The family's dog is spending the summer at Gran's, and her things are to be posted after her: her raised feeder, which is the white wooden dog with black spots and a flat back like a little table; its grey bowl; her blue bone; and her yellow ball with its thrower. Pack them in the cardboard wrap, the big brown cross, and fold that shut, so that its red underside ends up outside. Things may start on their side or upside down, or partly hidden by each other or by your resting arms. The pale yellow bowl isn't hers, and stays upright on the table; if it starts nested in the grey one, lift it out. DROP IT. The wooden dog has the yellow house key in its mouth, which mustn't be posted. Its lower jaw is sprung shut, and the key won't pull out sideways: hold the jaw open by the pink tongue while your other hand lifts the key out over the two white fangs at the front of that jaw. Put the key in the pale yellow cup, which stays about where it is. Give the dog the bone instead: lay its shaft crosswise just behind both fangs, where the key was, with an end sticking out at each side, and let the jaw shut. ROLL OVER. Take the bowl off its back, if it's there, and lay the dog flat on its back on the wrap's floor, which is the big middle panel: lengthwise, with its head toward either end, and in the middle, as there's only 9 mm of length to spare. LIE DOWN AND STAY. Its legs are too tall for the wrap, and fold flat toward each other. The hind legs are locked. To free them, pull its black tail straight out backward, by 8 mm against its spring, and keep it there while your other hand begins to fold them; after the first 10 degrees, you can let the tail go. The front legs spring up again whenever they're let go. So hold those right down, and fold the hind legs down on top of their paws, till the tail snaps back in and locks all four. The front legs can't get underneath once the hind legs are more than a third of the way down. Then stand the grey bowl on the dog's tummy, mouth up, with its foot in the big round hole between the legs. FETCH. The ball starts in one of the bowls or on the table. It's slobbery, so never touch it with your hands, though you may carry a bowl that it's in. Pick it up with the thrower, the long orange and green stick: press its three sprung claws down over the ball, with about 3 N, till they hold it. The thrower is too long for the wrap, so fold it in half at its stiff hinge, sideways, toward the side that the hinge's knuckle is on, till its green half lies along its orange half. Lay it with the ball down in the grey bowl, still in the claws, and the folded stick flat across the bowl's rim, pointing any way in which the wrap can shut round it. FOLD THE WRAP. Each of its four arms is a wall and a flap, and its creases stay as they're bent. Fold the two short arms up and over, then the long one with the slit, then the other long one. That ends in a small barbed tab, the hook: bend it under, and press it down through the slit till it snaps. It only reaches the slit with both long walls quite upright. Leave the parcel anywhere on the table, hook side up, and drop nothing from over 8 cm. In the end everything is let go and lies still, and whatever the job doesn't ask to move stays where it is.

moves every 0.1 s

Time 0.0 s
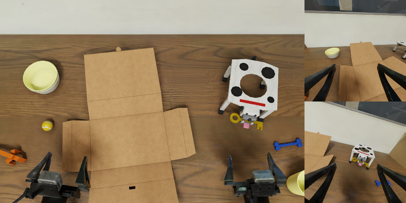C569 R565660272498516599597478506093 L449663276506509599600498495094

R501500515493502502500
R501501530486505505500
R502502539480507507500
R504489542484509507500
R506480544488511507500
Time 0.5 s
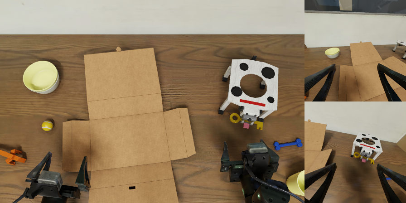C569 R564666284501543590599485506093 L449663276506509599600498495094

R505479546488511507500
R505481546487511507500
R504483547487511508500
R503481548488510508467
R503481549488510508467
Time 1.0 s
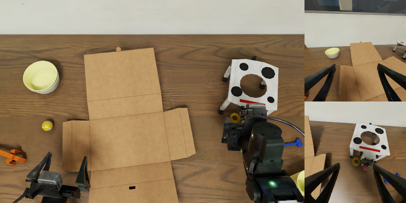C569 R565666300505566575600494499076 L449663276506509599600498495094

R503482549487510507484
R503483549487510507500
R504484549489510507500
R505485545491510506500
R504487537494508505500
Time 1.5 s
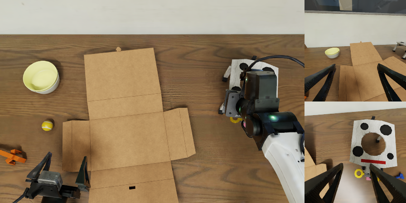C569 R566665318506585552599500488060 L449663276506509599600498495094

R503491531497506504500
R503495526499504503500
R503498522499503502500
R502499519499502502500
R502498518
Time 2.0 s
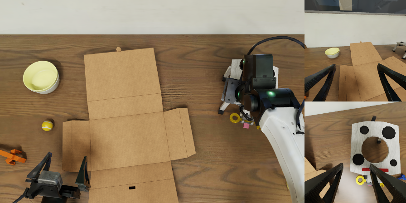C569 R566667325507589545599501483060 L449663276506509599600498495094

R502497517501502502500
R502497516
R501498516500501502500
R501498515
R501496513
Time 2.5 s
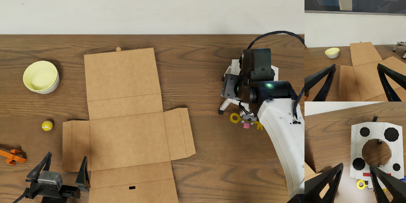C569 R567668328506590543598502482060 L449663276506509599600498495094

R501494510
R501493509
R501493509
R501493509
R501493509
R501493509
R501494509
R501494509
R501495507
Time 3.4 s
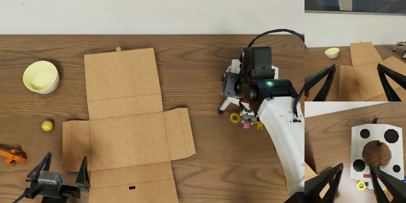C569 R567668329506590544598502482060 L449663276506509599600498495094

R501496506
R501496506
R501497505
R501497505
R501497505
R501497505
R501497505
R500497505
R500498503
hold
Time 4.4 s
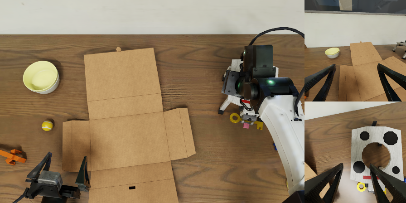C569 R567667330506589545598503481060 L449663276506509599600498495094

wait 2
R501508506
R502515510
R503519512500500501500
R503517510
R502513508
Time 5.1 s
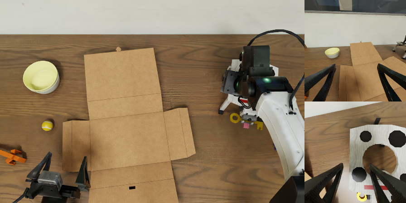C569 R568673333505590544598504481060 L449663276506509599600498495094

R501507506
R500506505
R500506505
R500507506
R501508506
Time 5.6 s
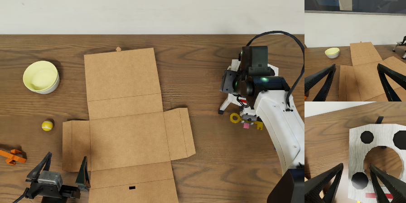C569 R568676335505590544598504481060 L449663276506509599600498495094

R501508506
R501506506
R500502504
R500500503
R500499503
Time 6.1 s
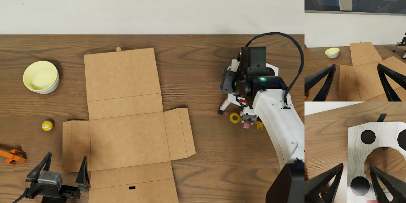C569 R569678336505590543598504480060 L449663276506509599600498495094

R500499503
R500499503
hold
hold
hold
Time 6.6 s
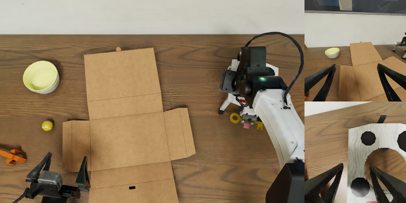C569 R569678336505590544598504481060 L449663276506509599600498495094

hold
hold
hold
hold
R500500500500501500460
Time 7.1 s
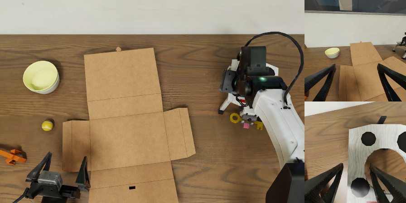C569 R569678336505589544598504481050 L449663276506509599600498495094

R500500500500501500460
R499500500500500501460
R499500499500500501462
R499500499500501501462
R499500499500501501462
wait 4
R499486499 L505493506496504494500
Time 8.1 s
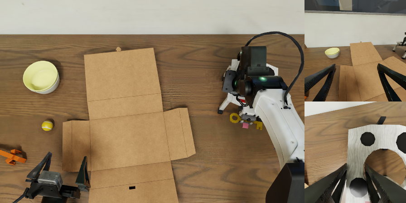C569 R569678336505590544598504481039 L449664276506510599600497495094

R499472499 L509486513493509488500
R496458499502500504490 L513479518491511484500
R495447502506501507490 L518474518493514482500
R496447504509501506490 L519478514495513484500
R493441502512501509490 L519479516495512484500
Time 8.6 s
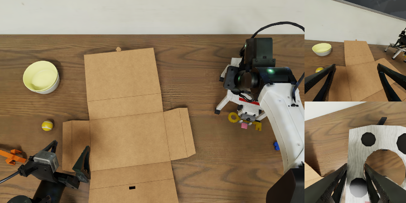C569 R566671335497592540597512481038 L453660282518521596597480486094

R488435498513501512490 L520478519495512483500
R488432497514501513490 L517478518495511485500
R483425497517501515490 L519479521494512484500
R479425494517501517490 L522477525494512482500
R482436493515501514490 L519480521495510485500
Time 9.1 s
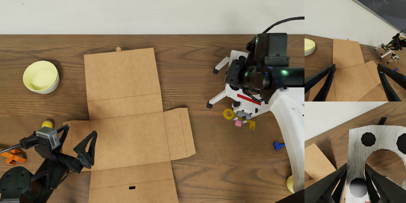C569 R562660333483587547593529480038 L460655290533526591590463478094

R478440491514501516490 L521482522494511484500
R473444488514501518490 L524480526494513482500
R478455488512500515490 L521479522496511485500
R474460483511500516490 L524485521494512484500
R468463481511499518490 L527481525494513483500
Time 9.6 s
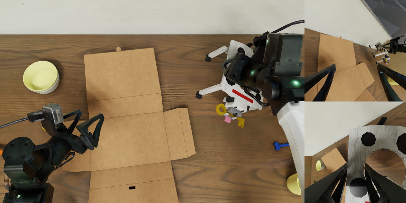C569 R555646332467574559584552482038 L467651300549528583577442474094

R472469482509499515490 L523482522495511486500
R467468480509498517490 L523484522493512485460
R464467480511499519490 L526483526493513483460
R470471481509499515490 L522484522495511485471
R467473477509498517490 L523487521492512484490
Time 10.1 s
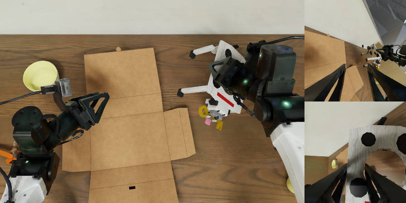C569 R545642328455562565572567486038 L474647310562525575564428471049

R465475478511499520490 L526486524491513482495
R473478479508499516490 L521486520494511486500
R470481477506498517490 L522489519491512485500
R467481478509499520490 L523487522491514483500
R462483476511499523490 L526486528489516480500
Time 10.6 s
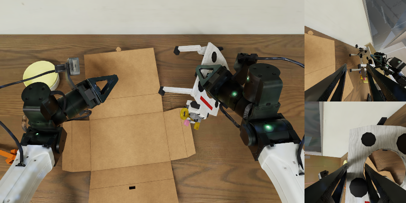C569 R533640324444540572554584495038 L482642321576517563543415471045

R461487473509498524490 L526491525486517479500
R465492474508499525490 L525492521485517479500
R470494477507500524490 L523492518485517479500
R481493481504500517490 L517495510486514485500
R487494485504501516490 L513497507485513486500
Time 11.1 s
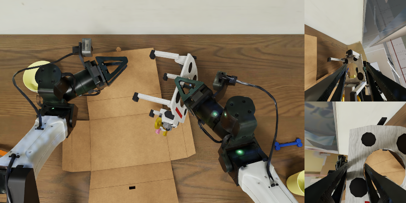C569 R520642318433515573528596506038 L489638330588504548517404477045

R490493489506503515490 L512495506489512487500
R489497491505503514490 L511495507489511488500
R491505493501502510490 L510501505488509491500
R495507495500503509490 L506501502491507495500
R497503496503503509490 L504499500495505497500
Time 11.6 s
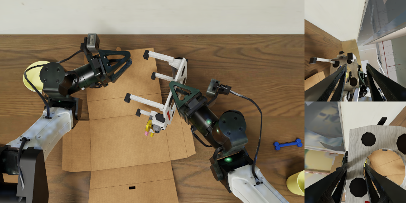C569 R515643315432500574513598512038 L491636332592497540503401486045

R496499495504503509490 L504498500498503498500
R496502495503503508490 L503499501
R496503495502503508490 L503500501
R497501495503503508490 L503501501
R500498496502503505490 L503501501
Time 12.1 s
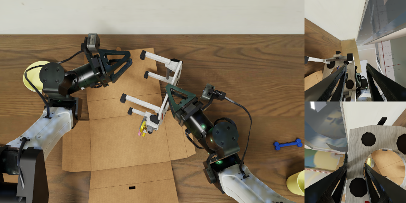C569 R513646315433491574503599515038 L491635331592497539502401488045

R502496497501503503490 L503501501
R503493497502503502490 L503501501
R502493497502503502490 L503501501
R502493497502502501490 L502501501
R502493496503502501490
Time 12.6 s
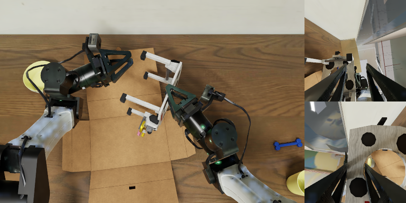C569 R513646315434491574502599514038 L492636332592496539501401488045

R502492496503502501490
R501493496503502501490
R501493496503502501490
R502493496503502501490
R502493496503502501490
R502493496503502501490
R501493497503502501490
R501493497502502501490
R502492496503502501490
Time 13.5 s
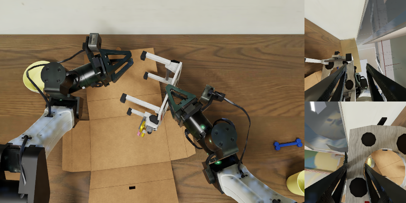C569 R513647315434491574502599514038 L492636332592496538501401487045

R502492496503502501490
R501492496503502501490
R501492496503502501490
R502492496503502501490
R502492496503502501490
R501492496503502501490
R502487494504503501490
R503482492506505502490
R503483492506504502490
R504482493506504502490
R504484495505503501490
R503486496504502501490
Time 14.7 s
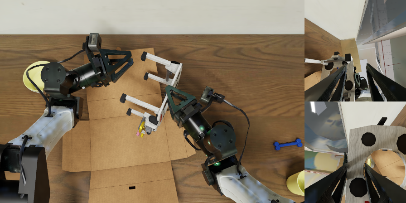C569 R513647314435491575502599514038 L492636332592496538501401487045

R502489497503501501490
R502489498503500501490
R502489498503500501490
R501489497503500501490
R501489497503500500490
R501489497503501500490
R501488497504501501490
R501486497505501501490
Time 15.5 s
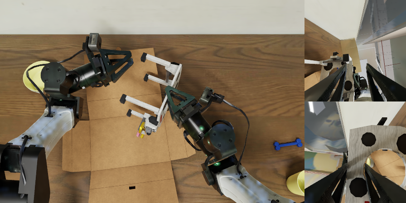C569 R513648314435492575502599512038 L492636332592496538501401487045

R501486497505501501490
R501486497505501501490
R501486497505501501490
R501486497505501501490
R501486497505501501490
R502488498504501501490
R502490498503501500490
R502491498
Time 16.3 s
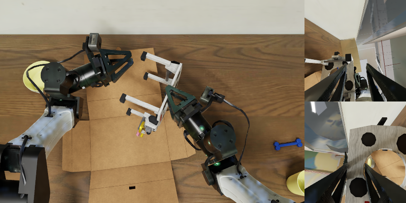C569 R513647314435490575501599514038 L492636332592496538501401487045

R502491498
R502491498
R502491498
R502492498
R502494499
R501498500
hold
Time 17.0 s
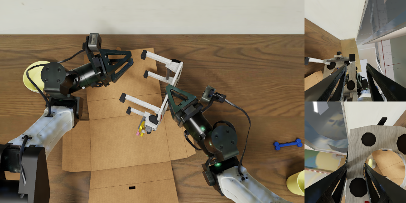C569 R513645314435489575501599516038 L492636332592496538501401487045

hold
L509502504499501502500
L516504506497501502500
L521505506498502503500
L520505505499501503500
L514504506
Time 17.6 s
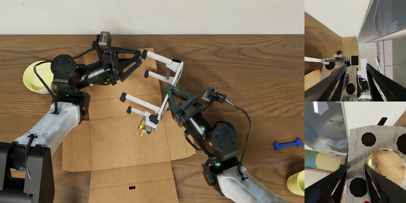C569 R513645314436489576502599516038 L498637333594500534503400493045

L510502507
L508502507501498501500
L508502507
L508501507
L508501507
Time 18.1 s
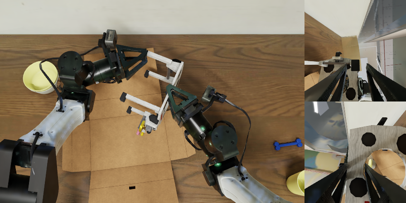C569 R513645314436489576502599516038 L502637334594501533504400493045

L506501506
L504502505
L502502505
L501502504
L500501504
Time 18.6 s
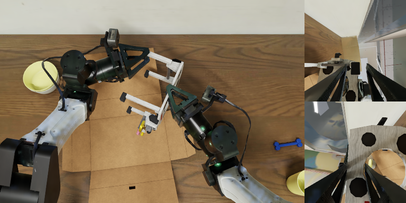C569 R513645314436489576502599516038 L503637335594501534504400492045

L500502503
L500502503
L500502503
L500502503
L500501503
L500501503
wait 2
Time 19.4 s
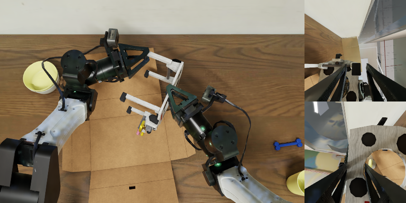C569 R513645314436489576502599516038 L503638335594501535504400492045

hold
L501500501500499501460
L501500501500500501460
L501499500501500500479
L500498500501500500484
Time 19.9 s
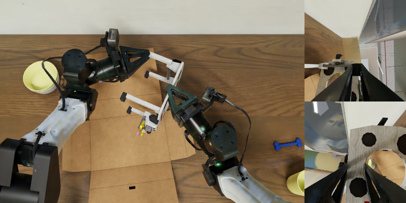C569 R513645314436489576502599516038 L503638336594502535505400493017

L500498499501500500484
L500498500501500500484
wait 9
R500500499500499500530
R500500500500500500530
R500500500500500500525
R500510502497500499500 L500497499
R499510502497500499500 L500497499
R499510502497500499500 L500497499
R499510502497500499500 L500497499
R499510502497500499500 L500497499
R499510502497500499500 L500497499
R499510502497500499500 L500497499
R499509502497500499500 L500497499
R499509502497499499500 L500497499
R499509501 L500497499
R500509501 L500497499
R499509501 L500497499
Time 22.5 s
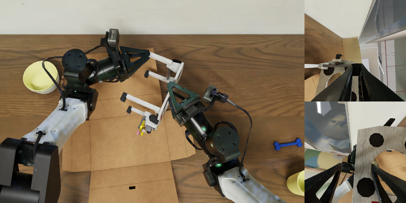C569 R514642313436486576501598519067 L504639336594502535505400492017

R499509502 L500497499
R500509502 L500498499
R500509502 L500498499
R500509502 L500498499
R500508502 L499498499
R509510490 L499498499
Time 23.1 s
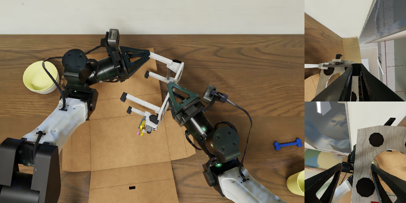C569 R514642313436486575501598519067 L504639336594502535505400493017

R518512478 L500498499
R525513467498499498500 L500498499
R521507476 L499498499
R517506485503496492500 L499498499
R516510490505493485500 L500498499
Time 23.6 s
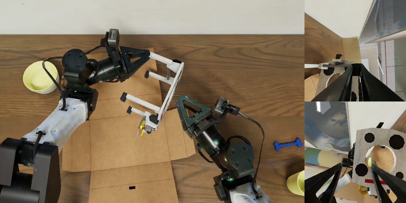C569 R520644305435487575502598519067 L504639336594502535505400493017

R516512492507491479500 L500498499
R511511492508489477500 L499498499
R507509493510487476500 L500497493507503505490
R506503495513486476500 L500495487512506509490
R507496498516486475500 L501492479519510513490
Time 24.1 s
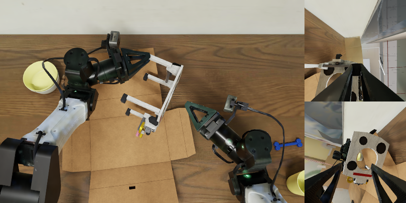C569 R527650304425505566528593524067 L504643335594508534510401495017

R507493498517485475500 L501481472526513515490
R507492498518485476500 L502474466531515515490
R507492499519485476500 L503471463535517515490
R507494499519485476500 L503473461536518514490
R507494499520484477500 L503475460537519513490
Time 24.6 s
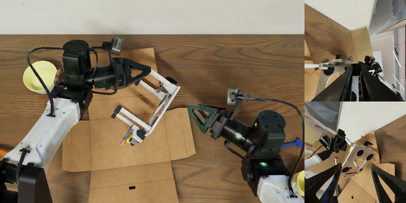C569 R531652304419522553547579539067 L504645323594525524530407478017

R507494500521483478500 L504478459538520512490
R506496500520482478500 L505479458539521512490
R505501501520481479500 L505480457539521511490
R504505502520480480500 L505481459539521510490
R503507502519480481500 L505484461538520510490
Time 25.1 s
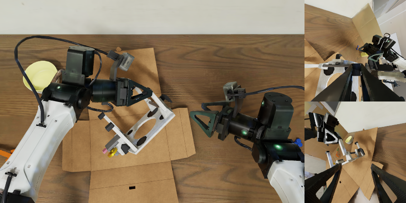C569 R532653303416538539554559560067 L504648306590541513541424450017

R502508502519479482500 L504488462537520510490
R501508503520478483500 L504492462535519510490
R501510503520477484500 L503497461532519510490
R500511502519476485500 L503505460529518511490
R499512502518476486500 L502514459525518512490
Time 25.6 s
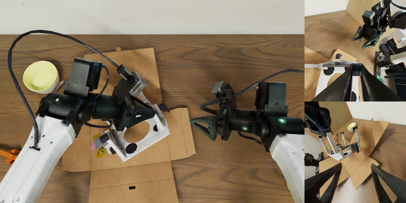C569 R532657301416551521545541580067 L505650292584553511540454421017

R498513503518476486473 L501519462524517512490
R499515504517477486473 L500521464523517513490
R498517503516477485487 L500523466523517513490
R497518502515477485500 L500524469523517513490
R498518501514478486500 L499526474522516513490
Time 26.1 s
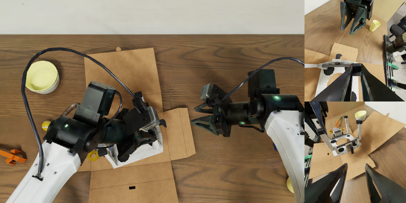C569 R530662301422562507525521595041 L504661279574566512532481407017

R499517501512480487500 L498525481520515511490
R500516501509483489500 L498522485518513510490
R500513502506489492500 L498519489513511507490
R501510502503493496500 L498516492510509504490
R501507501501497498500 L498513494508508502490
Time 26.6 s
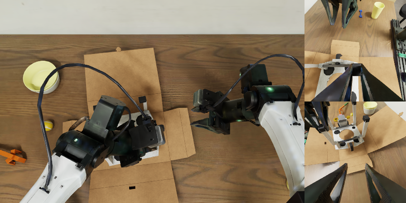C569 R530665300429570502510508599041 L503669276567572516525498403017

R500506501 L498512493506507502490
R500506500 L499510492506507501490
R499506499 L500509493506507501490
R499506499497499500500 L500509493505507501490
R499506499497499500500 L500507493505507500490
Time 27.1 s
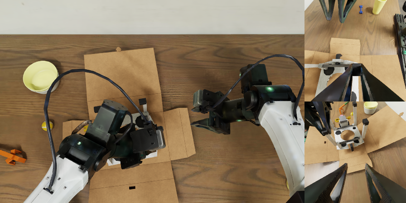C569 R530665300429570502510508599041 L503673276566573517524501403017

R499505499 L500505494504507500490
R499505500 L500503494504507500490
R499505500 L500502494504507500490
R499505501 L500502494504507499490
R499505501 L500502494503506499490
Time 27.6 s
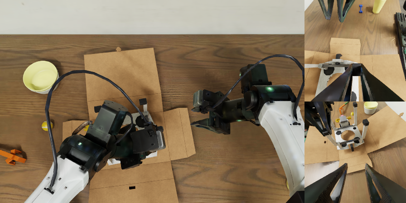C569 R530665300429570502510507599041 L503674276566574517524502403017

R499505501 L500502494503506499490
R499505501 L500502494503506499490
R499505501 L500502494503506499490
R499505500 L500502494503506499490
R500503499 L500502494503506499490
L500500495503506499490
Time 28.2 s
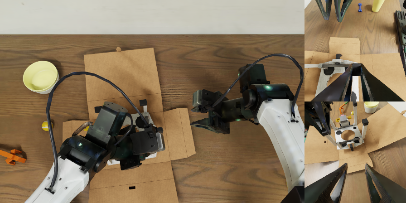C569 R530666301429571500509509599041 L503675275565574517522502403017

L501498496503505499490
L502497497502503498490
L501497497
L501498497
L501498498
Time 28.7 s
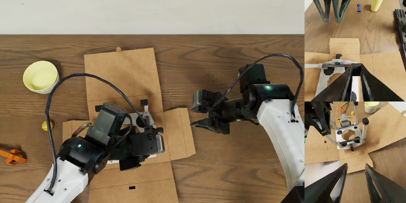C569 R530666300429571500509509599041 L502675275566573517520505402017

L502498498
L502498498
L502498498
L501498498
L502498498
L501499498
L501499498
L501499499
L501498499
L501498499
L502507499
L502513499501502499490
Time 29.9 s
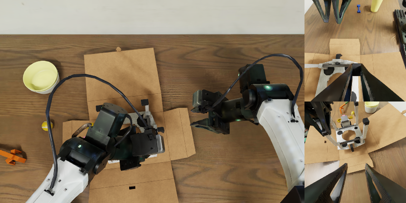C569 R530666300429571500509509599041 L503675275567572518520506402017

L502517497
L501518496
L502517497
L501517498
L501515498497502500490
